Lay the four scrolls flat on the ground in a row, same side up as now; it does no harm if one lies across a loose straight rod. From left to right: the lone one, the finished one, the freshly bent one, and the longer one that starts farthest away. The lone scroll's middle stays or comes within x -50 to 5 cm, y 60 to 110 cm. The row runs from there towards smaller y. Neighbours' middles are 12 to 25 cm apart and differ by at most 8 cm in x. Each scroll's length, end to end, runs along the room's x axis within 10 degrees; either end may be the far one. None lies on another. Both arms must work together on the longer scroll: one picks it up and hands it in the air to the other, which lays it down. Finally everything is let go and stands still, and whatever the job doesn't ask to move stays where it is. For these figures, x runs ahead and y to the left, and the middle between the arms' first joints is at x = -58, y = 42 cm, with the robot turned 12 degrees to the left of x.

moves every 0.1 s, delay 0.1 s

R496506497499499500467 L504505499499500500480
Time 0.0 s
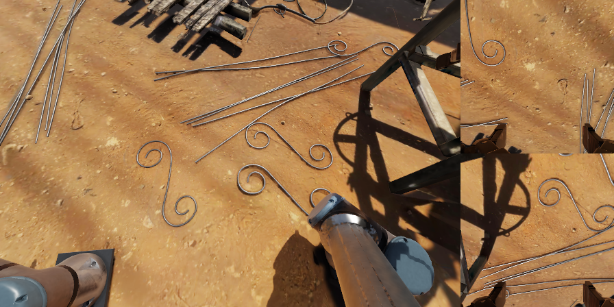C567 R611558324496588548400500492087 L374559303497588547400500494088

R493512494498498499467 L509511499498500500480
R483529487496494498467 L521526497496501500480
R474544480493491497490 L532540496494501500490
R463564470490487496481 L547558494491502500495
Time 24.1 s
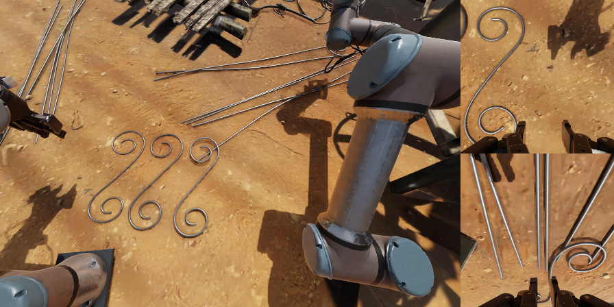C567 R649637454563572528458501591017 L368626315500600499400500502045

R570543551502502497500
R563543545502502498500
R549536535
R538528527
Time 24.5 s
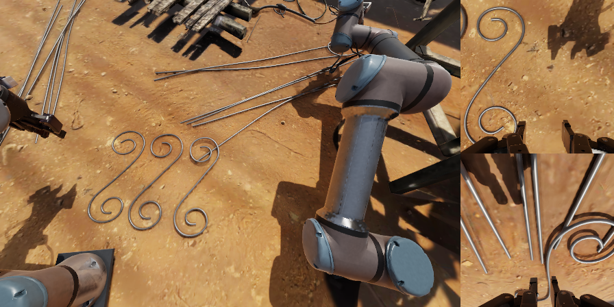C567 R664646465565570529459500591017 L368626315500600499400500502045

R524519517
R514511510
R507506505
R503503503
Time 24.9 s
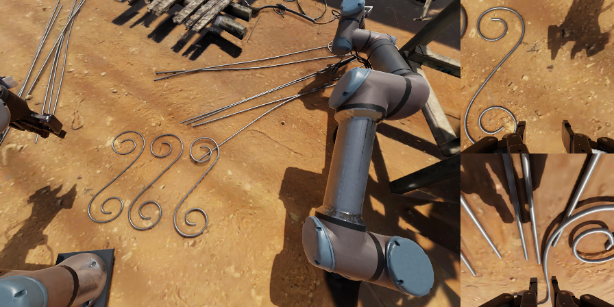C567 R671652470566570529460500592017 L368626315500600499400500502045

R501501501
hold
hold
hold
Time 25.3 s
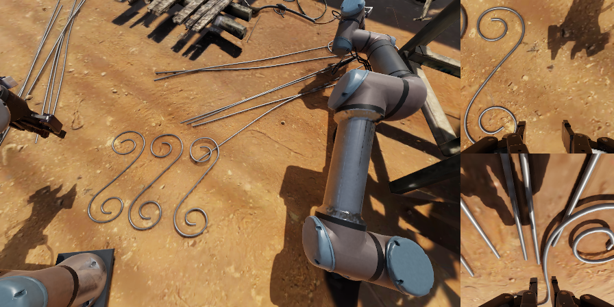C567 R672652470565570529460500592017 L368626315500600499400500502045

hold
R498502500501502501500
R496505501502504502500
R492512502506509506500
R488519504508513510500
R488527504509515512500
R490531505510515512500
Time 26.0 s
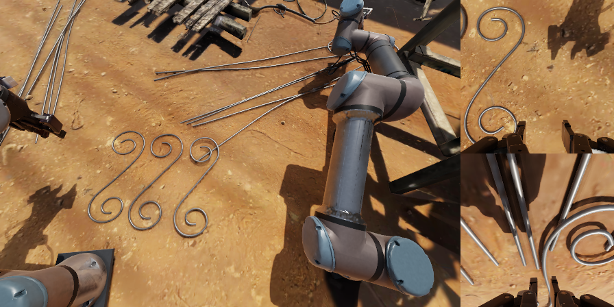C567 R670655470564572527466495594017 L368626315500600499400500502045

R495531505507512509500
R500529505505508506500
R503524504503505504500
R505520504502503502500
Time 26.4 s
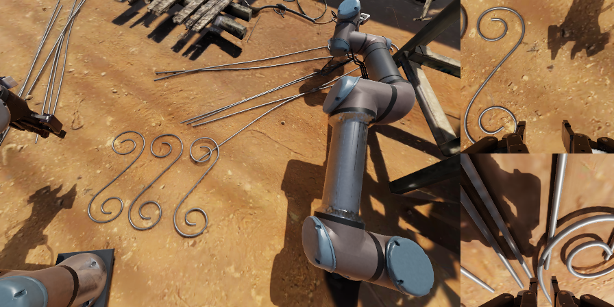C567 R669662472561575526476486596017 L368626315500600499400500502045

R505515503
R503511502
R502507501
R501504501
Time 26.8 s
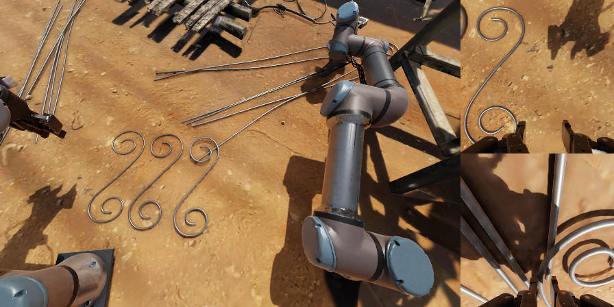C567 R670666472560576525478485596017 L368626315500600499400500502045

R501503500
hold
R501501500500500500483
R500500500500500500483
